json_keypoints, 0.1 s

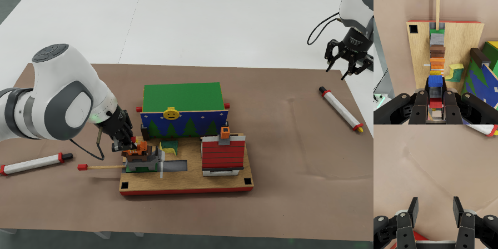R 626 -495 263, 0 0 -100, -71 -70 1, 51. L 352 164 212, 1 -26 -97, 100 9 -1, 18. Camera -2 -10 827, 57 2 -82, 4 -100 0
{"right": {"points": [626.1, -494.7, 383.2, 650.8, -470.3, 263.0, 600.3, -520.0, 263.4]}, "left": {"points": [350.9, 195.0, 327.8, 371.3, 165.6, 211.6, 333.3, 162.1, 212.1]}}

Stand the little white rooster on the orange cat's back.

{"right": {"points": [626.3, -494.7, 383.1, 651.0, -470.3, 262.9, 600.4, -520.2, 263.4]}, "left": {"points": [351.6, 196.5, 321.3, 364.3, 166.3, 205.4, 344.4, 164.6, 205.4]}}
